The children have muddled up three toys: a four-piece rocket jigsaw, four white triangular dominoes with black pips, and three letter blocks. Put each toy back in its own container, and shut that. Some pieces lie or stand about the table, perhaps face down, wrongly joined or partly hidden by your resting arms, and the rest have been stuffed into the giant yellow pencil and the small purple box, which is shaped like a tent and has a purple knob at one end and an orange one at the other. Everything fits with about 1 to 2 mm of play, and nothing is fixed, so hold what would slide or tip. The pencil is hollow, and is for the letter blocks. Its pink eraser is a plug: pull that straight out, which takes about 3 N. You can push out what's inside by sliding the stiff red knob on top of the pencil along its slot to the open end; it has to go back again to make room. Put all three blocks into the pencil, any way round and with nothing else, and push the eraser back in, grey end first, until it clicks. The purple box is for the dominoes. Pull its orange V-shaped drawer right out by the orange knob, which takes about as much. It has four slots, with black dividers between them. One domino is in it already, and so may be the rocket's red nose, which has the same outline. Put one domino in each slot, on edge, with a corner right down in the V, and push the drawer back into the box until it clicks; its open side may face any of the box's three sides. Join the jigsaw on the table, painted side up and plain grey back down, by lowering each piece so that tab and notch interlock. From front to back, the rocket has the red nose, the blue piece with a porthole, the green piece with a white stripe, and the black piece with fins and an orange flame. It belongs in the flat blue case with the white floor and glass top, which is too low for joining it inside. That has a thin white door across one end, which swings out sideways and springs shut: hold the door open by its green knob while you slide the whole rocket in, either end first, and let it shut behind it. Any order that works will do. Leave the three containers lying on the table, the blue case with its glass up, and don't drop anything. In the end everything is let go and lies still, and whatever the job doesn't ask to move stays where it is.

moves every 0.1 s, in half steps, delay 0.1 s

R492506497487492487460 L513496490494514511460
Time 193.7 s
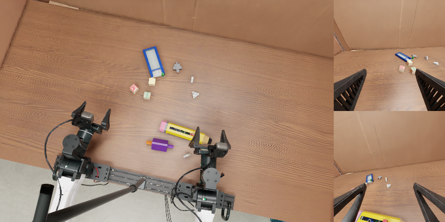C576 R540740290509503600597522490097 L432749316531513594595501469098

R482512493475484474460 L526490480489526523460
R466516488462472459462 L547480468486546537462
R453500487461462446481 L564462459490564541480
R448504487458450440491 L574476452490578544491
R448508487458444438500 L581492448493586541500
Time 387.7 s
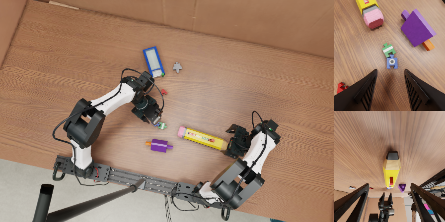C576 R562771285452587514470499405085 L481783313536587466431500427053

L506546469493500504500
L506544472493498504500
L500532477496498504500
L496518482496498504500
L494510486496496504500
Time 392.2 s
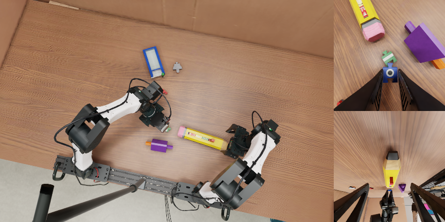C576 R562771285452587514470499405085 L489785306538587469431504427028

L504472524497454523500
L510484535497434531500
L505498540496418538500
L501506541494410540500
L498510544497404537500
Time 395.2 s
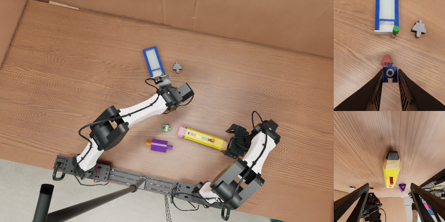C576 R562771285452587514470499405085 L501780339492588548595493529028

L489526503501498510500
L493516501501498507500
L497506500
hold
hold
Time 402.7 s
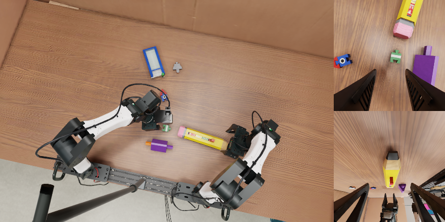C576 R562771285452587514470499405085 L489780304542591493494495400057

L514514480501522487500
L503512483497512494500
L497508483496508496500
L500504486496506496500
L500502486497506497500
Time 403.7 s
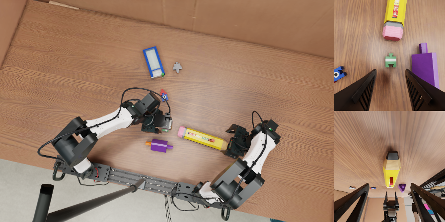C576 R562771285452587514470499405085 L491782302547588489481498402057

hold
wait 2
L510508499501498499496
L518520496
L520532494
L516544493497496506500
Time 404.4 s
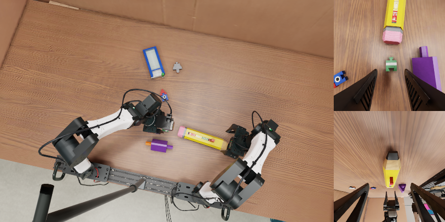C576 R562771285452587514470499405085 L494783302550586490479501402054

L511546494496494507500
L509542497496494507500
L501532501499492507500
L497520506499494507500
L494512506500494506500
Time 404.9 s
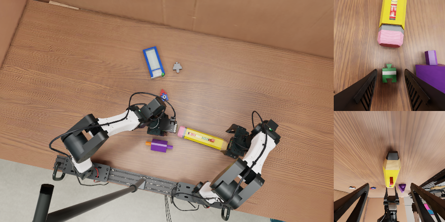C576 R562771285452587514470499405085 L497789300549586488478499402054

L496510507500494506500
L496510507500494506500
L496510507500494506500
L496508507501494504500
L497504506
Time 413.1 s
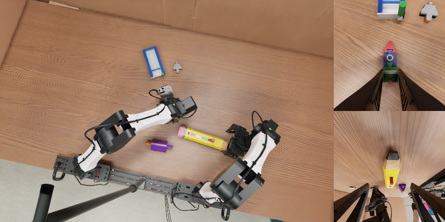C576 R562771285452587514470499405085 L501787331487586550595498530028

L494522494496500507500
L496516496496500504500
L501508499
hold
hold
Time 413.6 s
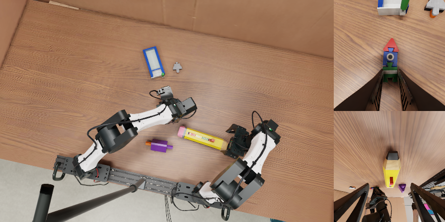C576 R562771285452587514470499405085 L500790330485586549595500530028

L503500500499502501530
L503500500499502501530
L503500500499500501516
hold
L513484504
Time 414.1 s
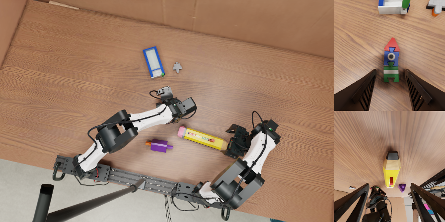C576 R562771285452587514470499405085 L500791330484586548595501530057

L518472504
L520456500
L517446494
L521448530507506493500
L532446569513510490500
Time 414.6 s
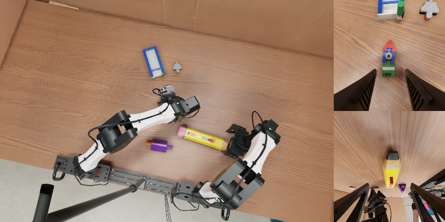C576 R562771285452587514470499405085 L502785330482586548596503529057

L538452609520518494500
L536468642524520499500
L525490650524522510500
L522498647524522519500
L520498637524520519500
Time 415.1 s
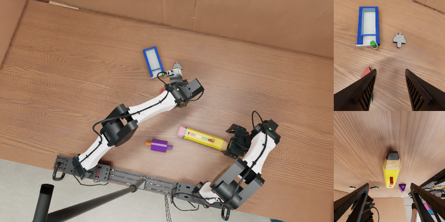C576 R562771285452587514470499405085 L512779352493580560598493520057

L522496630525518517500
L507510598517514514500
L494524571508508511500
L488518540504506510500
L491504525504504504500
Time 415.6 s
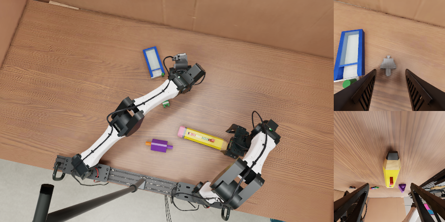C576 R562771285452587514470499405085 L516784371494573568599498511057

L494492517
L493492513
L490494510
L490494510
L490494510
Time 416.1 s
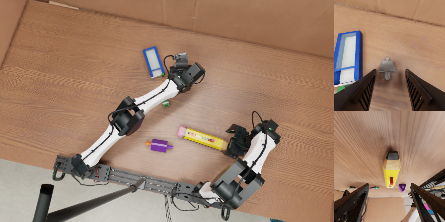C576 R562771285452587514470499405085 L516784373495572569600499509057

L489496506
L493496504
L497496500
L501492499
L501492499
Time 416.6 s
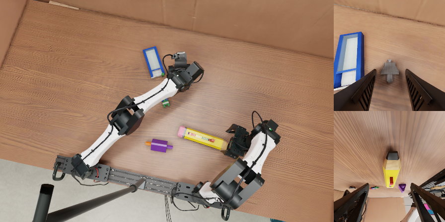C576 R562771285452587514470499405085 L514785374493572569600500510057

L503490500
L503490500
L503490500
L503490500
L503490500
L503490500
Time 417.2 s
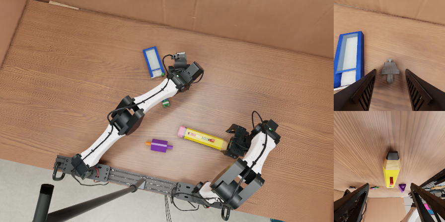C576 R562771285452587514470499405085 L514785374493572569600500510057

L503490500
L503490500
L503490500
L501492501
L501494501
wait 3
L497508511500498500495
L496516521500498500495
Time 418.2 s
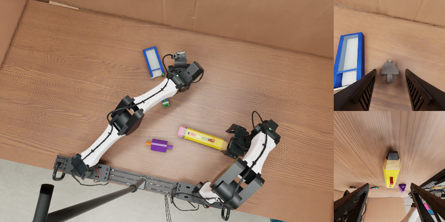C576 R562771285452587514470499405085 L515784374494572569600500510056

L496526530
L490548535
L486574531494500508500
L484594524491500511500
L487588510489502511500
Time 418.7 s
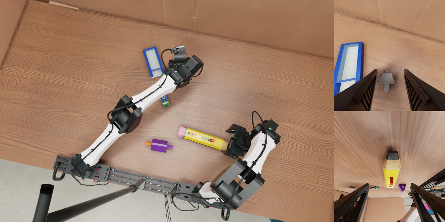C576 R562771285452587514470499405085 L515780380495568573599495511053

L491572503490502510500
L494558500493502507500
L496554499491502506500
L493558499491502506500
L493558499491502506500
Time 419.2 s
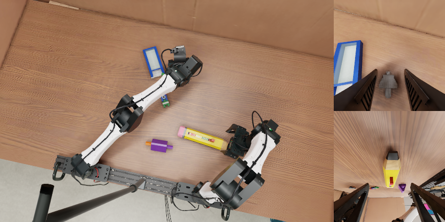C576 R562771285452587514470499405085 L514783381494569572599497512053

L494556497491502506500
L497542497493502504500
L501518499
L504496501
L503496500
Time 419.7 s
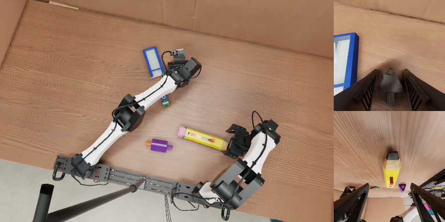C576 R562771285452587514470499405085 L513791381493572569599500511053

hold
hold
hold
hold
R477490520516498496460 L500500500500500500469
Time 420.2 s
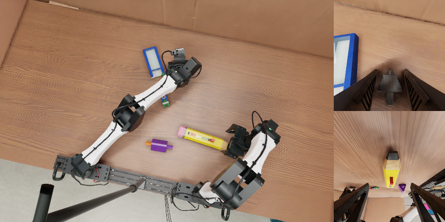C576 R562771285452587514470499405085 L514790381493572569599499511053

R455482539531496492460 L500500500500500500469
R418464562552494490472 L500480500500500500486
R391448577565492495491 L500466494500500500494
R374442580569488505495 L493446484502496479494
R368444574566484513500 L487430473503490458494
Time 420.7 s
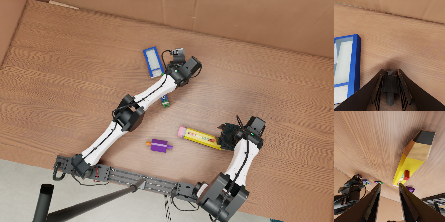C576 R552767296461584539478533408037 L513789381492572569599500511028

R365448569562478523500 L473416450498486432504
R365450563559472529500 L468404442498482412500
R367454556554464531500 L465400433496482402500
R370458550549458533500 L465408428491482400500
R372464547544450533500 L467420418485488400500
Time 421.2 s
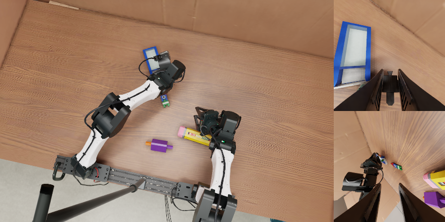C576 R529755315447551568491577436037 L506778372518569571588457519028

R374476543538446533500 L468426414482492399500
R380482538531444528500 L465426411481498398500
R387482533525446526500 L465422408478504398500
R408484529515462518500 L464424404477510402500
R426482528508476511500 L465426402475516407500
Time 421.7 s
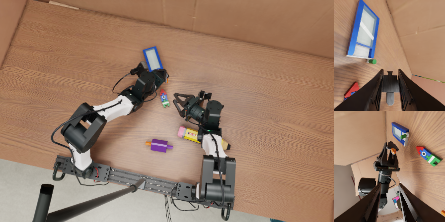C576 R508751328421519558495592462037 L496764358552549570544414527028

R455488514501488507500 L476438414478518424500
R476488510501494504500 L485452425479518439500
R489488508 L495464446485516462500
R490488507 L500472463489512477500
R489488508 L502470476497508486500
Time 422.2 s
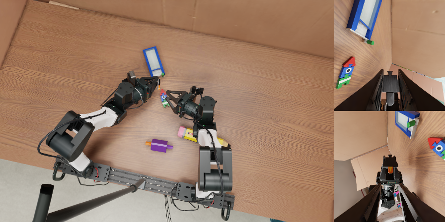C576 R502751330417516553493592462037 L490757348572531562510407535028

R489488508 L500472480500504489500
R491490506 L497472483503504492500
R494496503 L497472486503502492500
R499498501 L499476490504502493500
L500488494
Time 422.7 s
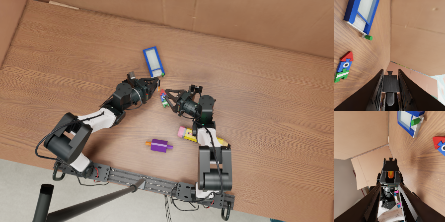C576 R501749331416515552493593463037 L490754346575528560507407536028

L499500496
hold
hold
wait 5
R490502504
R479504510497502500500
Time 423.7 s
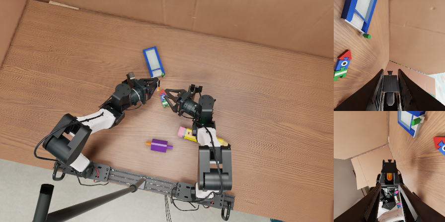C576 R500749331416515552493593463037 L490753345575527560506407535028

R470506515
R472504520
R477506523
R480506523499506499500
R489504517
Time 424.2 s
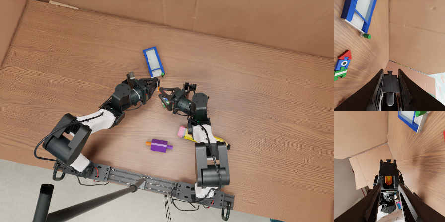C576 R494750333415515550494593463037 L490753345575527560506407535028

R497502511
R501502507
R500502506
R501502504
hold
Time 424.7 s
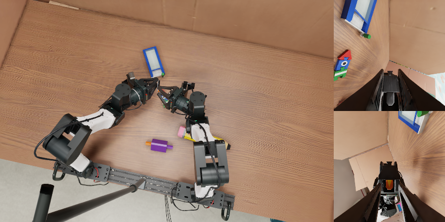C576 R493750334416515552494593463037 L490753345575527560506407535028

hold
hold
hold
hold
hold
R499500499500500500472
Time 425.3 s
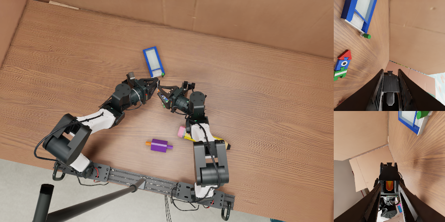C576 R493750335416516553494592463037 L490753345575527560506407535028

R499500499500500500472
R499502499500500500488
hold
hold
hold
R500500500500500500505 L500502500499500501520
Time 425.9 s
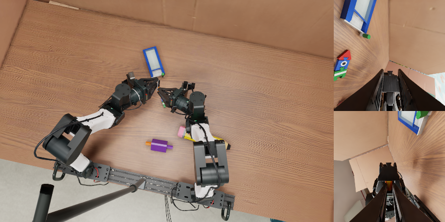C576 R493751335416516553494592462013 L490753345575527560505406535028

L500502500499500501520
L500500500499500501512
hold
R517506489506502489500 L489494491
R535512476511504477500 L476490481
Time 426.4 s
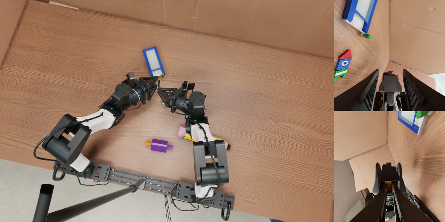C576 R493751335416516553494592462013 L490753345575528560506407535047

R537526469526506452500 L463488472
R537526469543506432500 L456492467500500503500
R535528476553502417500 L434510467503496523500
R534536480554500410500 L412524471508492542500
R530538479551490404500 L397532478515492558500
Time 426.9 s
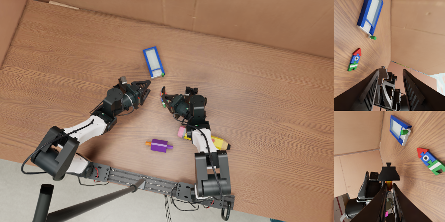C576 R497758329426537557523593471013 L481752338572533561511408536047

R530540479546486401500 L388534487521492569500
R533538482542480400500 L397534492521496567500
R534534483540474401500 L410530497518498561500
R534532486534468401500 L442522501512500541500
R534524489533464403500 L469516503508500526500
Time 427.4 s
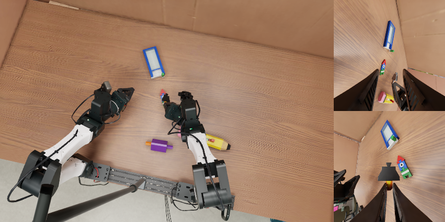C576 R500769323448564557574567493013 L462758334554552566544416531047

R531516495529460404500 L486512503504500513500
R530508502529456407500 L490514501500498508500
R528510503522458417500 L490514501497498506500
R528518500515462427500 L490514501497496506500
R523530497505476448500 L493512501
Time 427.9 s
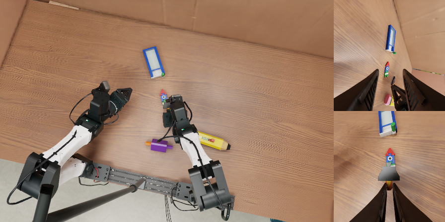C576 R502776319476581553596513524013 L460758334551554567551418527047

R514540494495486466500 L494510500
R510526496494494480500 L497508500
R507508501499496490500 L499506499
R504494504 L501506499
R503494506 L501504499
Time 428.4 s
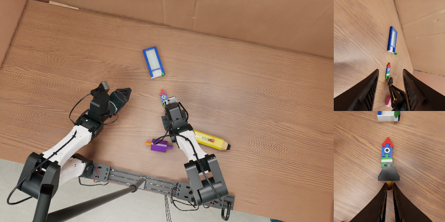C576 R504782317484585549596501529013 L460759334549555568551419528047

R501494504
R501494504
R501494504
R501496501
hold
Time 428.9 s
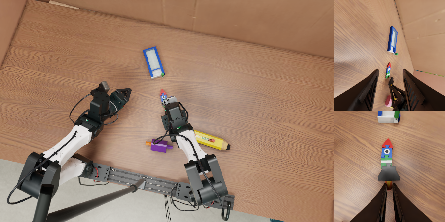C576 R504781318484585550595500530013 L459760334549555567552419529047

hold
hold
L511504511508514509490
L523510520515530518491
L538514533528550531495
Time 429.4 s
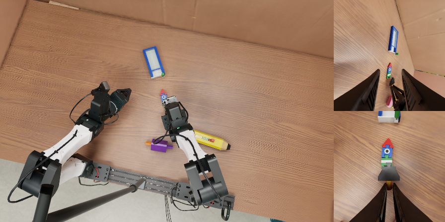C576 R504781318485585550595499530013 L460762334549556566554421528040

L549504544539564537500
L559490554551574540500
L562488554555580541500
L563490553559582540500
L563490553561582539500
